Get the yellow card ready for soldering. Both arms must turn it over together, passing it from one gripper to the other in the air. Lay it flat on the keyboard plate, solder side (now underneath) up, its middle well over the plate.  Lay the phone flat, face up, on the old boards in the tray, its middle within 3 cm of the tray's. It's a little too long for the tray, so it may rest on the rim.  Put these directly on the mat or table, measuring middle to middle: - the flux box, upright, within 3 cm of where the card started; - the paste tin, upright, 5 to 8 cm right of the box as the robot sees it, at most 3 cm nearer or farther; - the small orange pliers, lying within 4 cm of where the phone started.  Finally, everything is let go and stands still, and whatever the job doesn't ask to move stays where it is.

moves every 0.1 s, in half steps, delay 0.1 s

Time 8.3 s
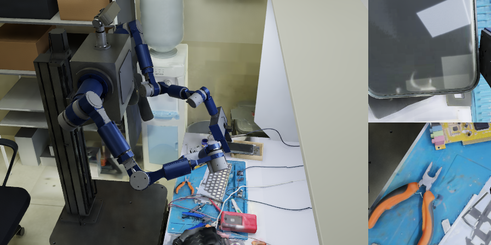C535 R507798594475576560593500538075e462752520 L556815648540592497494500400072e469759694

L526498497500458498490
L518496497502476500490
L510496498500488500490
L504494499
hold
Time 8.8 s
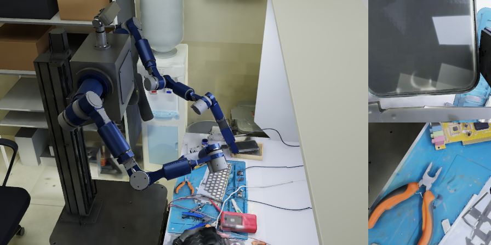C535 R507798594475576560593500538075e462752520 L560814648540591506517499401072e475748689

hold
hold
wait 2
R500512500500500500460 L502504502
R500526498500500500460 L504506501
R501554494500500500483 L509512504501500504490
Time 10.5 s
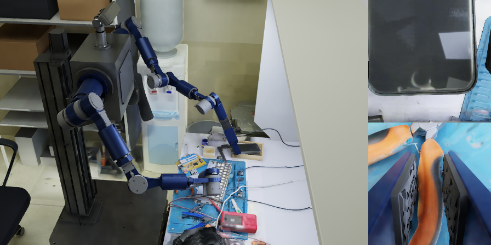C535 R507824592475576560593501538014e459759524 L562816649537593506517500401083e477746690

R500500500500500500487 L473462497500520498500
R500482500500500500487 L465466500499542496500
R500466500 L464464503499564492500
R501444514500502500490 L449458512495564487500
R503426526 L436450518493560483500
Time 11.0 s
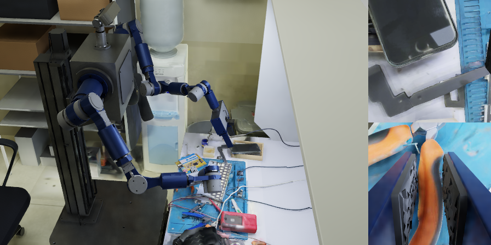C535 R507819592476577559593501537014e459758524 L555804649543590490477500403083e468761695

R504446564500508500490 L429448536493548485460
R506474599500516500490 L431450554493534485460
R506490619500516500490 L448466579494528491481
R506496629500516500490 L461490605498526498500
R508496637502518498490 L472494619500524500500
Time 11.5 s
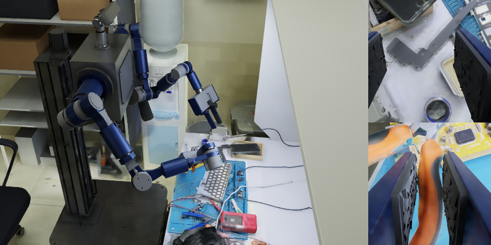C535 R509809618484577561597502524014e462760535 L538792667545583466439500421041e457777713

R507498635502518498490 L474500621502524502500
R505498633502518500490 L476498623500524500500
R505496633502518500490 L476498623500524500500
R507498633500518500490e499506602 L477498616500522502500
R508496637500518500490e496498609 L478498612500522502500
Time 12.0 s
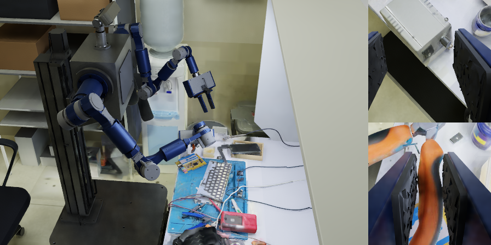C535 R511810651495577563600501507014e463764555 L532792697536583458424500435041e458781732

R503498634502518500490 L485498580500516500500
R505498631502516498490 L490500553500508500500
R504520597500512500490 L496500523
R501538567500508500490 L499500504
R500538533
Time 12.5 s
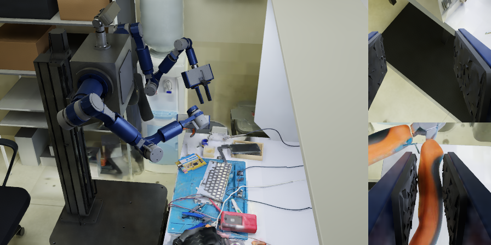C535 R513813681505577563600500492014e462761578 L529792713531584455418500443041e459780744

R498532511
R500518502
hold
hold
hold
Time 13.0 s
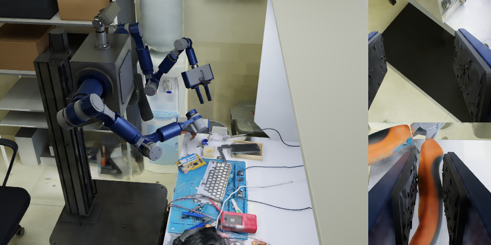C535 R513819684505578563600501491014e460761582 L529792713531584455418500443041e459780744

hold
R500506500
R500510500
R500520500
R500528500
R498522500
R500514500
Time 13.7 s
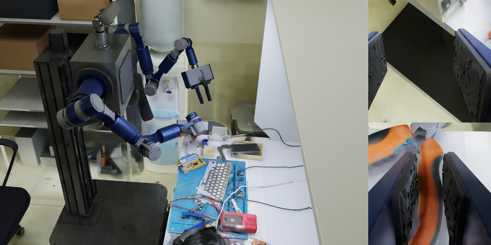C535 R513824684505578563600501491014e460761582 L529792713531584455418500443041e459780744

R500506500500500500515
R500500500500500500515
R500500500500500500508
hold
hold
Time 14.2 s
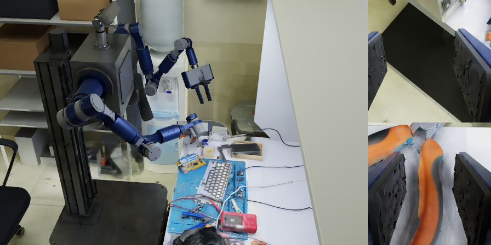C535 R513824684506577563600500491028e460761582 L529792713531584455418500443041e459780744

hold
R500482500
R500464500
R497440484496508503534
R494422471494516503534
R489442429485534507511
R481468392476550513500
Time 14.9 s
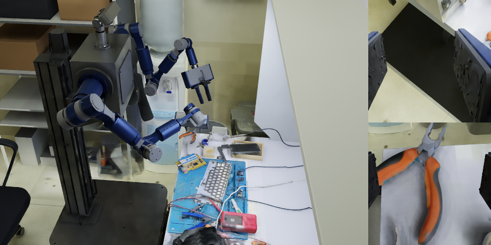C535 R512808677512581558597504475062e460763578 L529792713531584455418500443041e459780744

R476484372472558513500e478528470
R474490364470564516500e477524484
R473490369471562518500
R474488373470560516500
R483492410480544510500
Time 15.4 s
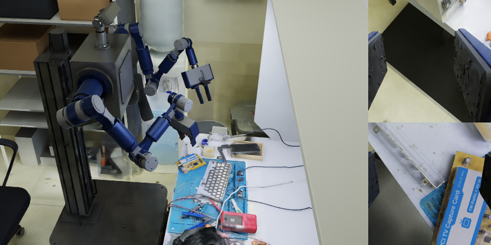C535 R505806645521594526570504429062e457767572 L529792713531584455418500443041e459780744

R489494441487528507500
R492496471494512503500
R499500494
hold
hold
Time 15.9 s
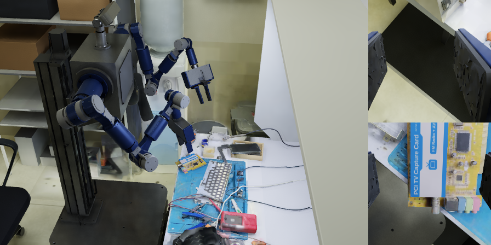C535 R503804634521597514556500417062e456768571 L529792713531584455418500443041e459780744

hold
R498514498500502500495
R493528497500502500495
R489552494
R486572492
R488570492
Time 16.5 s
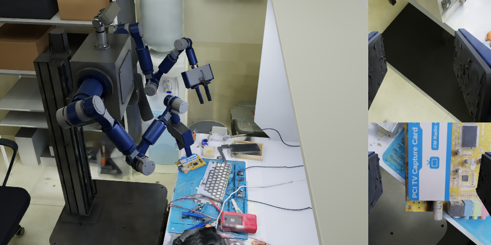C535 R501815633522597514555500417058e453771568 L529792713531584455418500443041e459780744

R491558496
R495536497
R498520498
R500508500500502500460
R500502500500502500460
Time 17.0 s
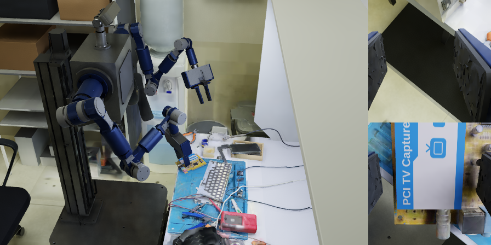C535 R500823632521597514555500416048e448774565 L529792713531584455418500443041e459780744

R500500500500500500463
R500500500500500500463
R500500500500500500463
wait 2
R500486500
R500470500
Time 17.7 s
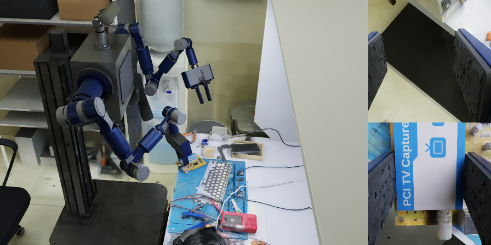C535 R500823632521597513555500416038e449774566 L529792713531584455418500443041e459780744

R502446500497496496490 L499496486502502500495
R506428499494492491490 L499492472502504500495
R520434496481478475490 L496486446502508498500
R531448492468464459490e529476505 L494480424502512498500
R541462490459454447490e526480489 L493476412502516498500
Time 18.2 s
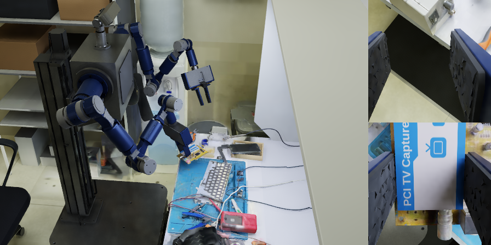C535 R503809631533594507563483424038e455770566 L528789704529584454415501448037e461779740

R543472490454446440490 L495476409503514495500
R545472489451444436490 L494476405503514495500
R544474488451444436490 L494474403502516498500
R543474490451444436490 L495474407502514498500
R545472489451444436490 L495474407503514495500
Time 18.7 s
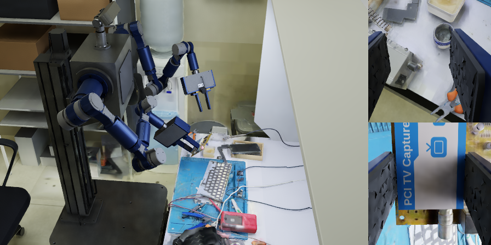C535 R515801628579561501560422481038e462763557 L526783679525584452408505460037e468775728

R543472490452444438490 L494474405503516495500
R542474488452446438490e518466421 L494474405503516495500
R539476491454448440490e514464424 L493476410502514498500
R535478489455450443490 L494476416502512498500
R525486491468464461490 L497484440502508498500
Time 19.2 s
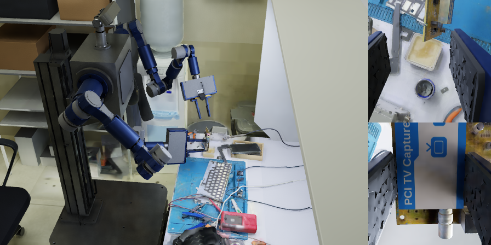C535 R526794626594515532501408540038e469754540 L524777654521585451404509474037e474769716

R515492495481478475490 L499488462502506498500
R506496499491490487490 L499494482
L499498496
hold
hold
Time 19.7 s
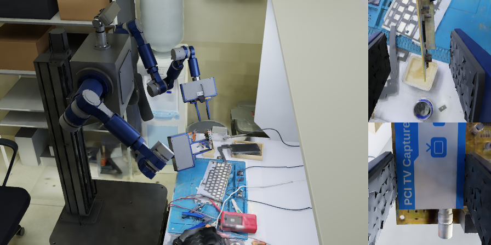C535 R529793625590504544480416550038e471748534 L524774646520585451403510478037e476765711

L503508495500500500486
L504516489500500500486
L505530483
L508542476
L508540478
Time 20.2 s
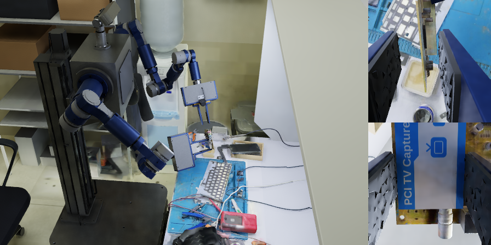C535 R529793625590504544480416550038e471748534 L525779643521585451403510477023e475767712

L506536480
L504524487
L503514493
L502506498500500500478
L500502500500500500478
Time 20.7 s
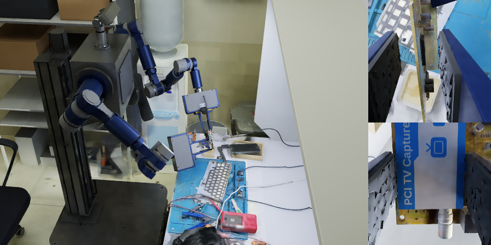C535 R529793625590504544479416550038e471748534 L527786640521585451403510477013e472768712

hold
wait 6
R500500502500500500515
R500500500500500500515
R500500500500500500511
hold
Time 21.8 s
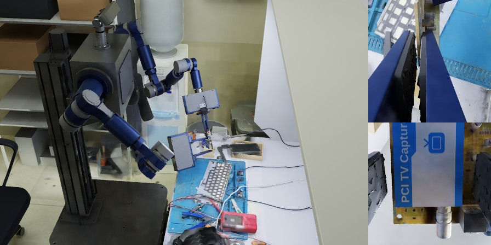C535 R529792625590504544480416550052e471748534 L527786640521585452403511477003e472769712

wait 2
R489502498
R481502495
R467502486501504508500
R453506476503508516500
R456506463509522535500
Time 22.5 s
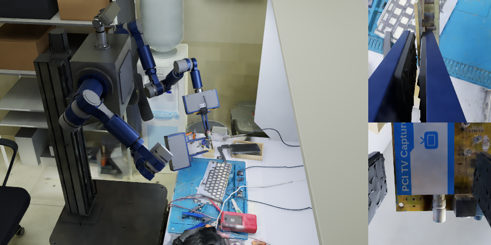C535 R522792622591508541486414549052e470749532 L527786640521585452403511477003e472769712

R464504450514534554500
R469502445520538563500 L500506492502502491498
R468504441521542569500e490498481 L503512483505504483498
R470502440520542572500e493498485 L508524466510510466498
R470502440522542571500 L511532453515512450498
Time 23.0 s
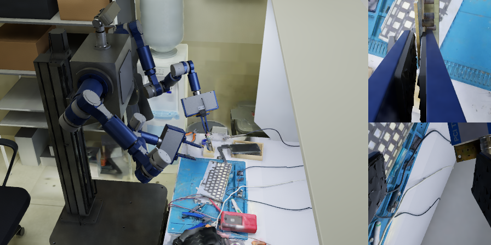C535 R514794609583553516547417529052e468748528 L527788637529584453404521480003e470770713

R465504444520542572500 L513538449520514443498
R469500443519542570500 L514540442521516439498
R472504440531536567500 L513538441521516439498e441530491
R479510435538530562500e447498412 L514540442519516439498e410536474
R491514430548522550500e410504389 L508542444517514442498
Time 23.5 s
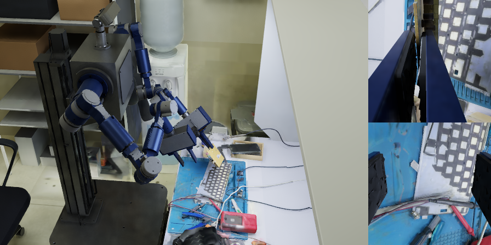C535 R506794593537592511592464487052e465744518 L532798622565565461429571501003e461776714

R495522432559516542500 L508542444520514443498
R499520443544512528500 L506542458514512457498e458508482
R499514462528508517500 L505542471509508470498
R501502485514502508500 L501534485505504485498
R499504494 L499522496503502495498e473502489
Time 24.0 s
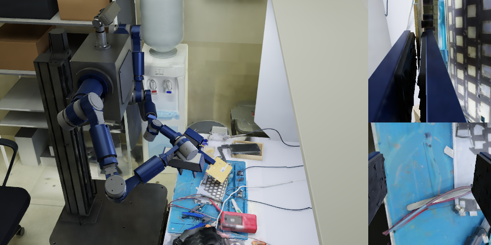C535 R505798580513589543595501470052e445744497 L533810611582541460463591516003e449780710

L502508498e471504489
hold
hold
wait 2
L498502500
L496506499
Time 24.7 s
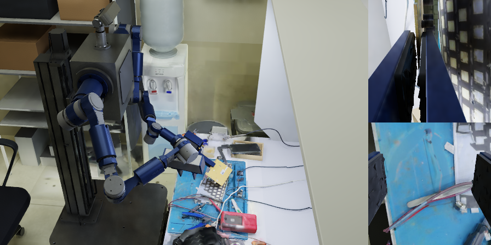C535 R505799580513589544595501470052e445744497 L533812610583540460464592517003e445780709

L495512497e469502488
L493516497e460502483
L492514500
L494510499
L498506498500500500540e482500491
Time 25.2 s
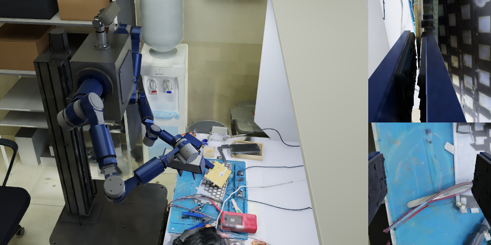C535 R505799580513589544595501470052e445744497 L532815609583539460465592517003e440781707

L498502498500500500540e482500491
L498502502500500500540
L500500500500500500525
L500500500500500500511
hold
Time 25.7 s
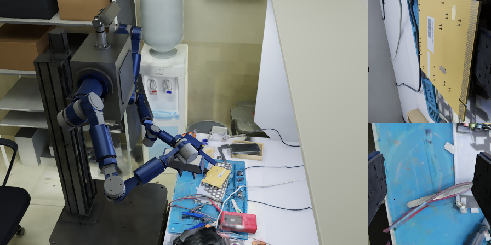C535 R505799580513589544595501470052e445744497 L532815609583539459465592517067e438781706

hold
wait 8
L494500503
L487498507
L474492513e449504498
L465486517e431504499
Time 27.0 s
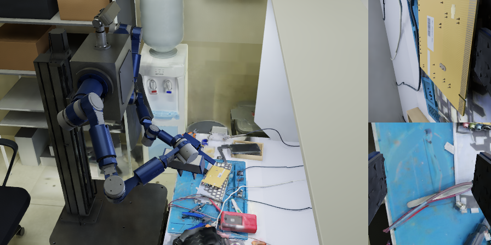C535 R505799580513589544595501470052e445744497 L530814610583539459465592517067e436781707

R506502519500500500507 L467462518
R509502537500500500507 L475436519499500504500
R516504574 L490440545492500514514e435496500
R524508603 L503452569487500519514e441498509
R527508621 L510478598483500530500
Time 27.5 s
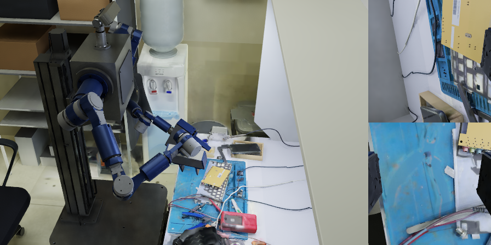C535 R508799591513589544595501470058e452748506 L525801619580542458461591515079e421782708

R530508627 L518492619481502538500
R528508625e548532613 L519498623483504542500
R528508625e541528618 L519496621488506543500
R528508627 L521496620493508548500
R526508627 L523494622496508554500
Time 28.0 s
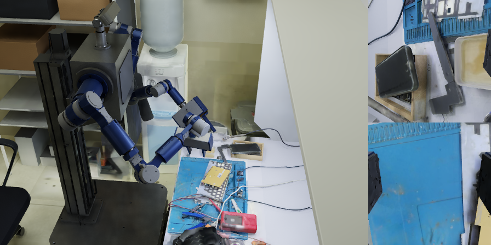C535 R516803624513589544595501470058e466755535 L529800652558563449429570506080e430785721

R528506627 L523490622501506559500
R528508627 L523488622505506560500
R527506621 L524486616508506562500
R524506616 L524488614510504561500
R516504584e498480586 L520486582508502543500
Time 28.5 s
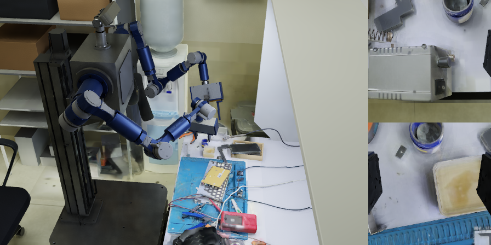C535 R524806656513589544595501470058e473752564 L534799685510586450402518512080e468775729

R508502555e495488558 L514490552505500528500
R503502526 L506496523503500514500
R501500504 L501498506
hold
hold
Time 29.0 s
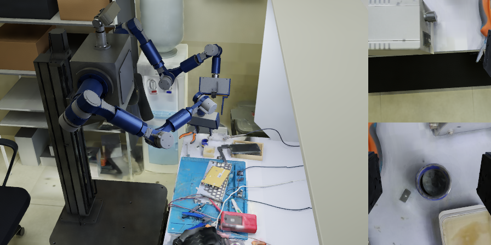C535 R525806666513589544595501470058e472749576 L537798695494588454401500513080e481766733

hold
R502514502500504500495
R502528502500510500495
R504546501500514500500
R503560504500514500500
R500554502500508500500
R500544502
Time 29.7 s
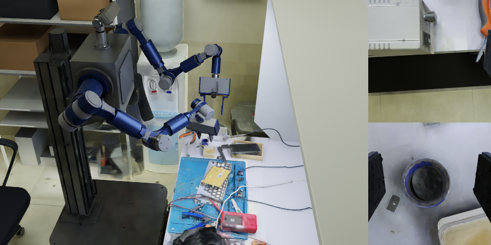C535 R527818667518589542592501460054e470752577 L537798695494588454401500513080e481766733

R500528500
R498516500
R500508500500502500460
R500502500500502500460
R500500500500500500467
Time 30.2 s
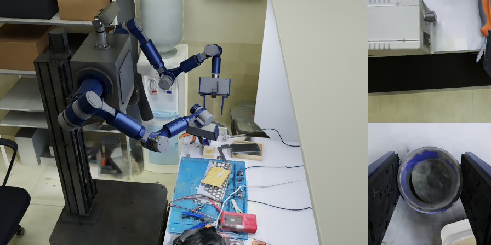C535 R527822667518589542592500460035e468753578 L537798695494588454401500513080e481766733

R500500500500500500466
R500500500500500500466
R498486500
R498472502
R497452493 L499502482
